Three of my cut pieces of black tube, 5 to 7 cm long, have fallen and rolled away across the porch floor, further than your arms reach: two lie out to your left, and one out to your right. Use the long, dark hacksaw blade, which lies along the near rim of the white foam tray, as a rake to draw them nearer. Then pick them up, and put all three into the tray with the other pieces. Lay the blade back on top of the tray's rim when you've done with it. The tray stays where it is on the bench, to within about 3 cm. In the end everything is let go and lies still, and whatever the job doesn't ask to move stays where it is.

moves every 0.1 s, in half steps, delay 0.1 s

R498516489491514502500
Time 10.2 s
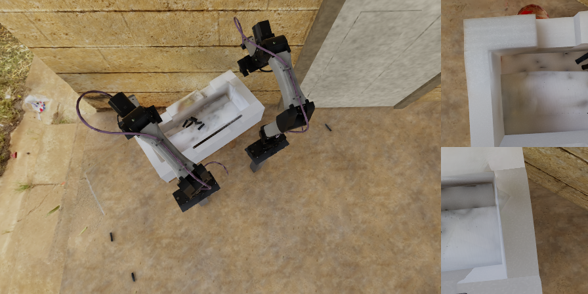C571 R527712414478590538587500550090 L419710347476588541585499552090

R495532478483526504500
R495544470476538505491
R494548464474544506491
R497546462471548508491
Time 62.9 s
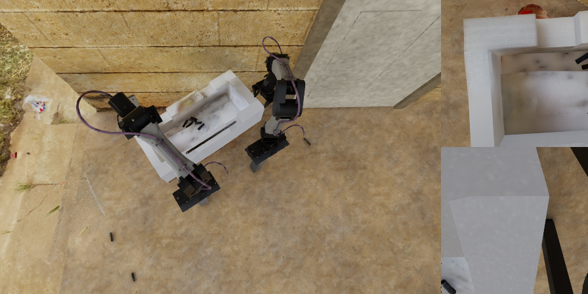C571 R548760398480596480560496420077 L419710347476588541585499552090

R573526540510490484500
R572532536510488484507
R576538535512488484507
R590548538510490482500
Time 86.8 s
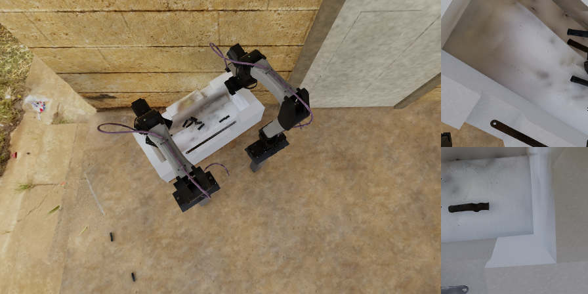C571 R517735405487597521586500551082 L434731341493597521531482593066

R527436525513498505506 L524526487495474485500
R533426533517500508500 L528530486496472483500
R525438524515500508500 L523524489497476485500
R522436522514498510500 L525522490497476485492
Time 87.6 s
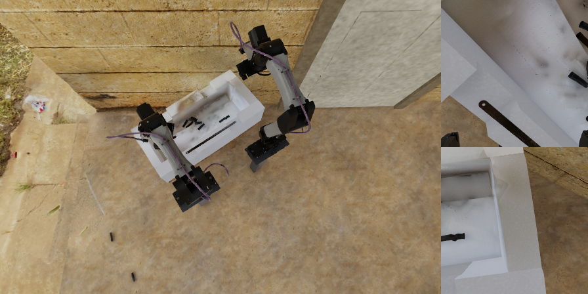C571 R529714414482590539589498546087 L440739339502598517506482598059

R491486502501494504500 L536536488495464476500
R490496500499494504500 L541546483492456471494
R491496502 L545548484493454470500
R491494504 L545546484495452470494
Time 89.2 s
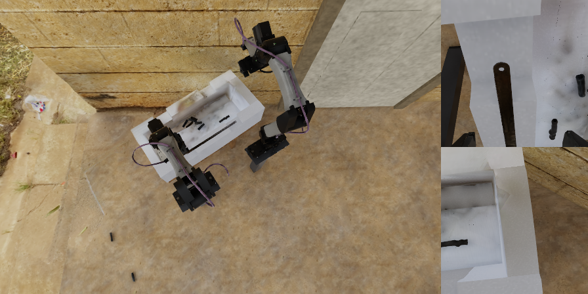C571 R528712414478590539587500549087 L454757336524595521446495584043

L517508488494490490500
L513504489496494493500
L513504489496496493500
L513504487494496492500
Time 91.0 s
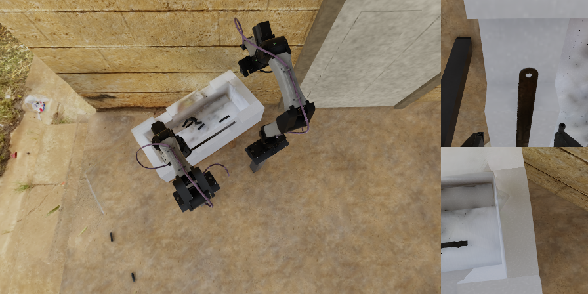C571 R527712414478590539587500549087 L458764334530594517444503583034

L502536527507498504500
L502532527505500503500
L499526522
L497522520506498501500
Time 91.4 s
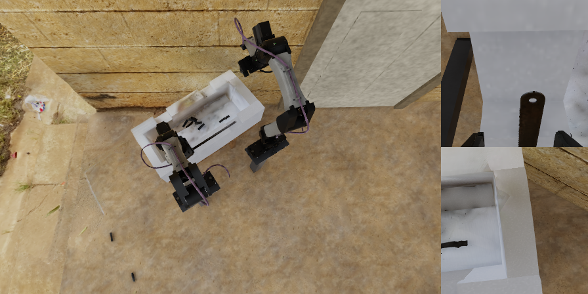C571 R527712414478590539587500549087 L460769336530594517444502583034

L498520516506498501495
L501520515504498501495
L501520513
L501520513
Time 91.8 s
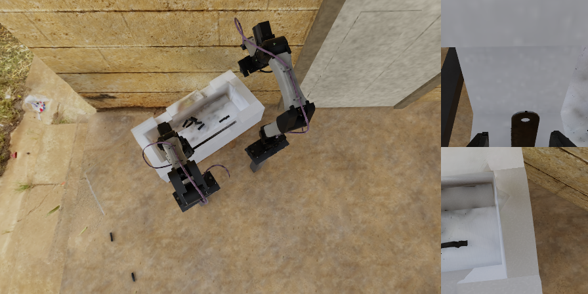C571 R527712414478590539587500549087 L460772337530594518444502583029

L502516511
L500510510503500503471
L500506508503500503471
L499504506503500503490
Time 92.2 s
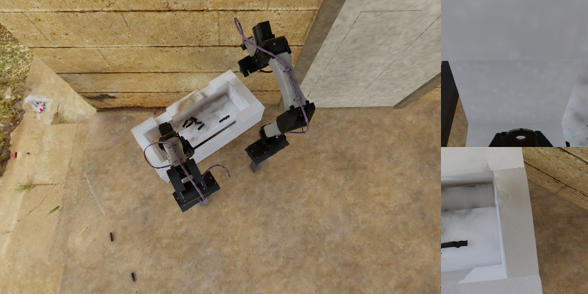C571 R527712414478590539587500549087 L460773338529594519444501583011

L499504504501500502491
L499504504502500500491
L499504504
L499504504
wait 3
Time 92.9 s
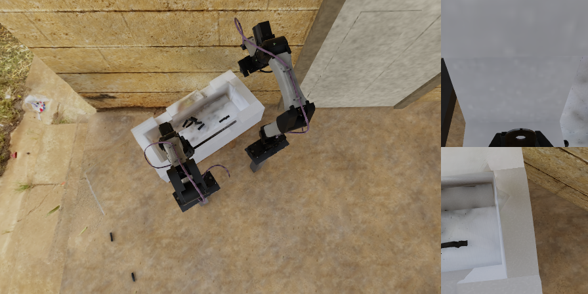C571 R527712414478590539587500549087 L460773338530594520443501582011

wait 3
L491468494
L484434490
L461408472499502504490
L442396457499504506490
L440422434492508506490
L448448418486514505490
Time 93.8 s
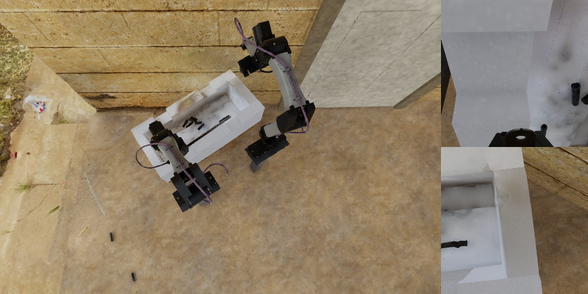C571 R528712414478590539587500549087 L451760336525594524440496580011

L451462414486518505490
L464468434489520504490
L459470439491520504490
L453470437492520506490
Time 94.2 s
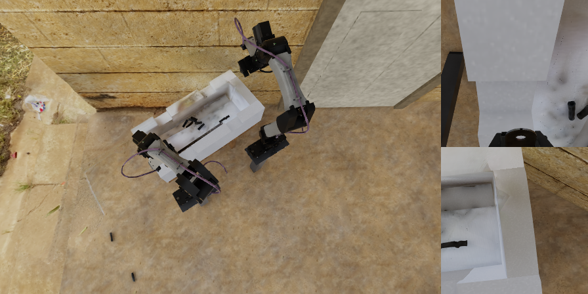C571 R528712414478590539587500549087 L443757326524595519443499582011

L441468430492516508490
L454470442492516506490
L456470442492518506490
L453470439492518506490
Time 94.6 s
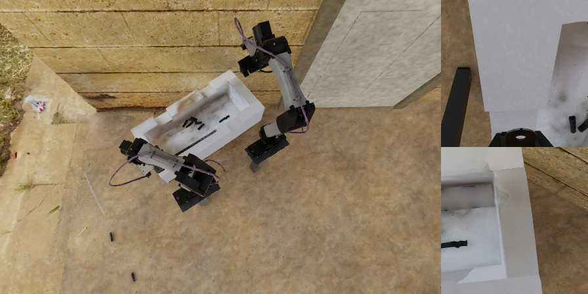C571 R528712414478590539587500549087 L434755318522596517444498583011

L443466431492516506490
L454470444493516504490
L456472444493518504490
L455472440490516506490
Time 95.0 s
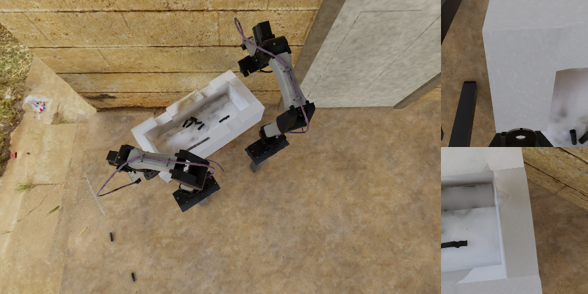C571 R528712414478590539587500549087 L425752311519597514447498585011

L443468431490514506490
L454472442492514506490
L454476442492514506490
L451480439490514506490
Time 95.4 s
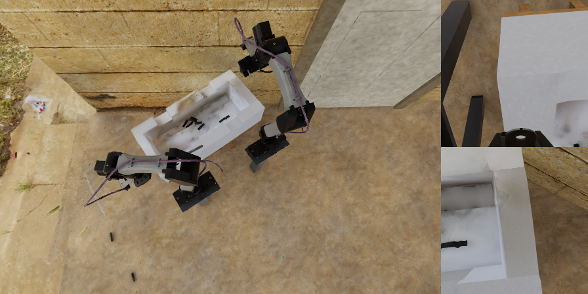C571 R528712414478590539587500549087 L417750302515598512449498586011

L438480432490512508490
L450482443490512508490
L448488442491512510490
L443492439490512514490
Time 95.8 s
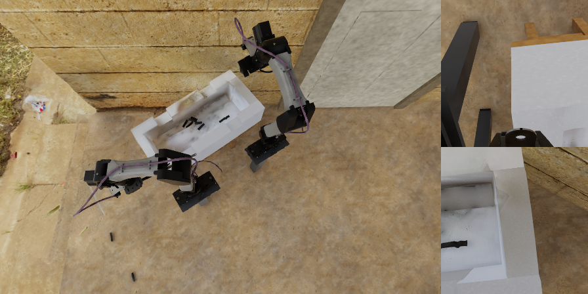C571 R528712414478590539587500549087 L409750295513599509452498587011

L428496429488512516490
L438496440489510514490
L438502442488512518490
L434508439487510520490
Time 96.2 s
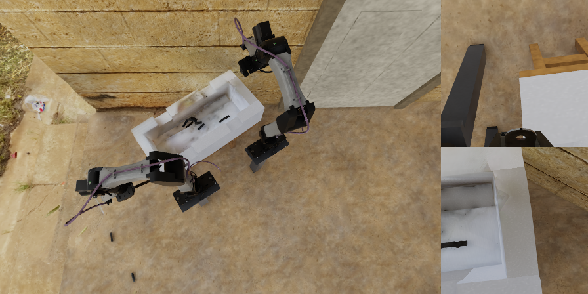C571 R528712414478590539587500549087 L400752287507600506454498589011

L426514431487510521490
L436510441488508518490
L431514443487510521490
L430520442486510523490
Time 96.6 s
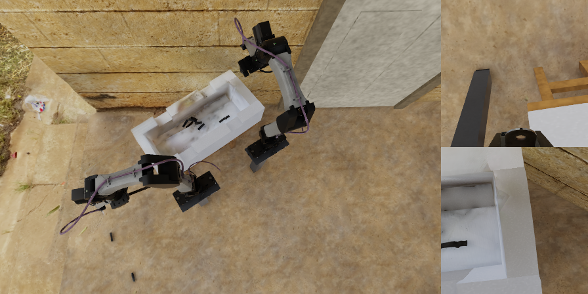C571 R528712414478590539587500549087 L392756280501600502456498590011

L423530434485508527490
L440526442487506521490
L443536445487506521490
L441542447486508523490
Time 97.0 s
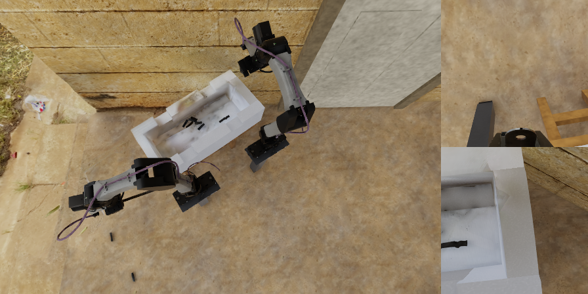C571 R528712414478590539587500549087 L384762274491600499459497591011

L436554441484508525490
L447542448487506521490
L443542447484506523490
L438544448483506527490
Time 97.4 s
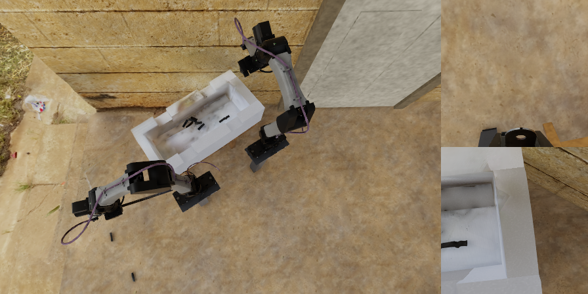C571 R528712414478590539587500549087 L378771269482598496461497592011

L437556446483506529490
L448546451486504525490
L442542449485504527490
L434542447484504531490
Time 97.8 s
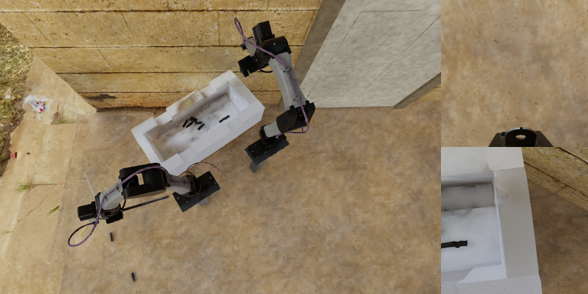C571 R528712414478590539587500549087 L373782264474596492463497593011

L431554444484504533490
L443544454485504527490
L440540451485504529490
L432536449484504533490
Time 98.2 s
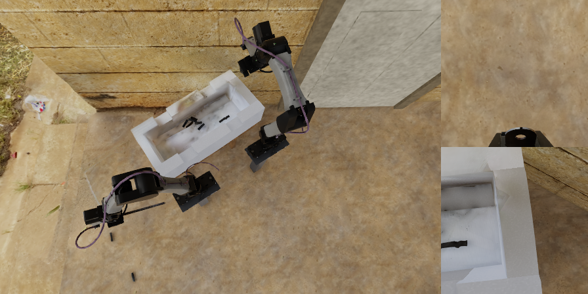C571 R528712414478590539587500549087 L368792260465593489464498593011

L427548444483504535490
L441540453485504529490
L439538455485506529490
L433534453484506533490
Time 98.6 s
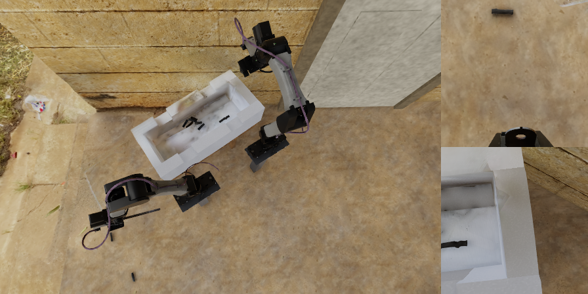C571 R528712414478590539587500549087 L363803255456589485465499594011

L428542448485506536490
L435532452486506532490
L432516451486506534490
L427500454484506533490
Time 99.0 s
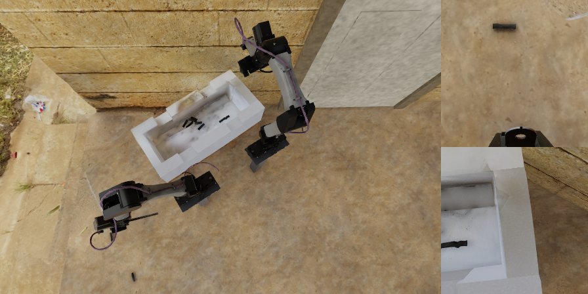C571 R528712414478590539587500549087 L360814252450585483466499594011

L428498456486504532490
L442500459487504528490
L451500464489504522490
L457496465489502520490
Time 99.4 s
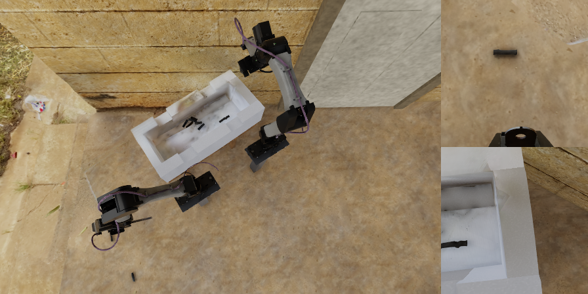C571 R528712414478590539587500549087 L355818249442579481468499595011

L458494467490502518490
L460492470491502519490
L462494468492502517490
L466496469492502517490
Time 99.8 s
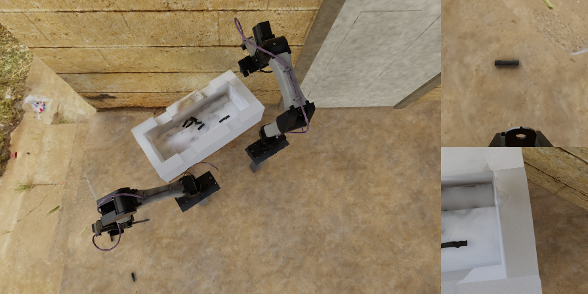C571 R528712414478590539587500549087 L352820248439577480468499595011

L468494472492502515490
L471490475493502513490
L473486477493502513490
L473482477493502511490
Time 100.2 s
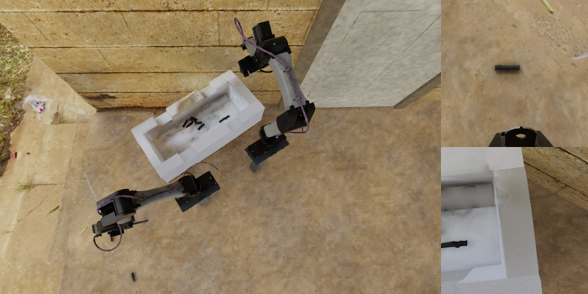C571 R528712414478590539587500549087 L351822247438575480468499595011

L475484477493502511490
L476486478494502509490
L478486478494502509490
L482488481494502509490
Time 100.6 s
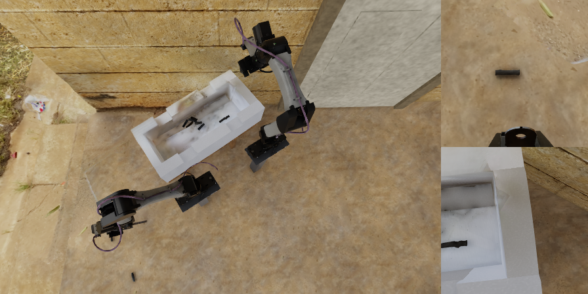C571 R528712414478590539587500549087 L349821246436574479468500595011

L490492489497502505490
L495498497
hold
hold
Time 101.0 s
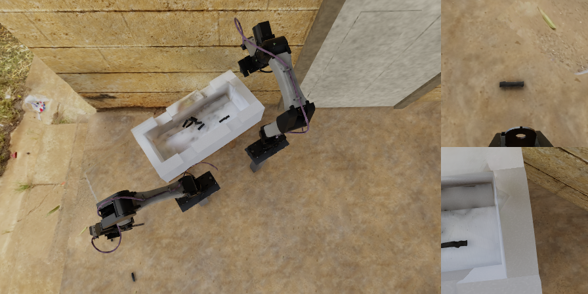C571 R528712414478590539587500549087 L348820244434572478469500595011

hold
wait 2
L470494495493500511490
L441488490489500522490
L427484487485498527490
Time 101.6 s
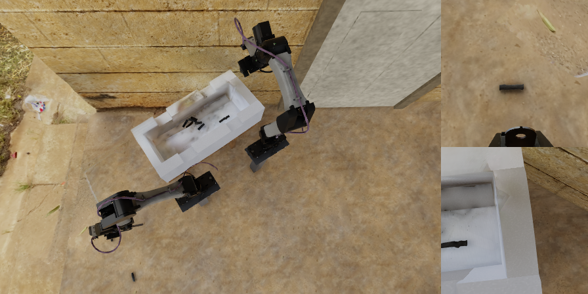C571 R528712414478590539587500549087 L345820243431569477469501595011

L417486484482498531490
L410486489481498535490
L418490489482498533490
L423498488482496533490
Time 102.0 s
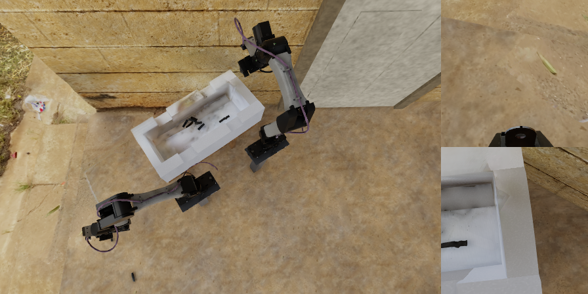C571 R528712414478590539587500549087 L332821241421555474471503596011

L421502485481494535490
L424504484481494535490
L425512488481494535490
L429514489482496533490
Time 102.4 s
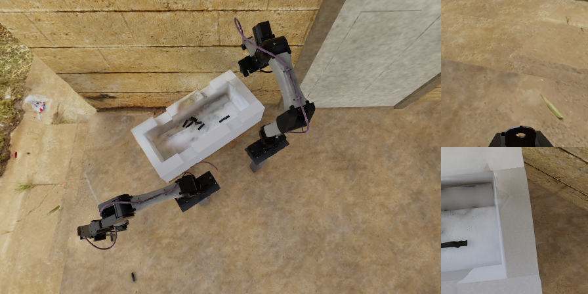C571 R528712414478590539587500549087 L320825239413540470470506595011

L433516488484496531490
L454510493487496521490
L464508496490496516490
L470506497491496512490
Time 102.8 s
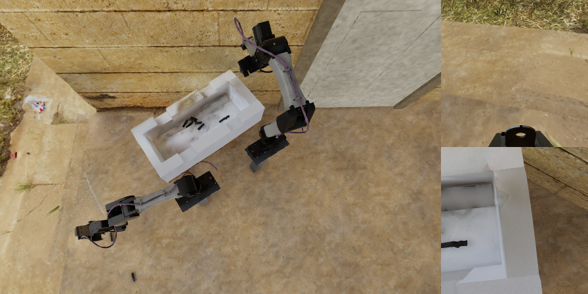C571 R528712414478590539587500549087 L311830237409526467469508595011

L469508499491496510490
L479514501495496505490
L497516505499496498490
L508512508500496492490
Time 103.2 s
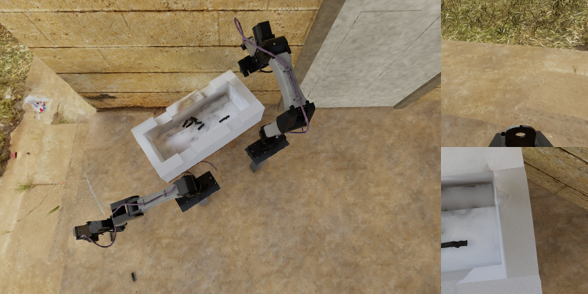C571 R528712414478590539587500549087 L307830237408519467468510594011

L516506510502496490490
L514494510502496492490
L505472505501496496490
L501472504501496494490
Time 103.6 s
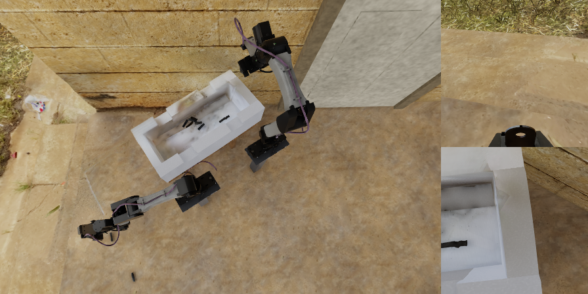C571 R528712414478590539587500549087 L311834238409524467468510594011

L496472501
L490472500
L488474499
L488472499
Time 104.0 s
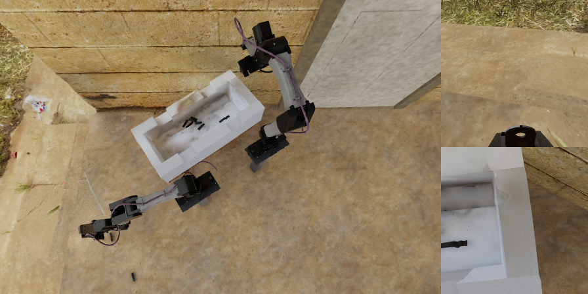C571 R528712414478590539587500549087 L312834239409526467468510594011

L488474499
L486474499
L488476497
L493482496
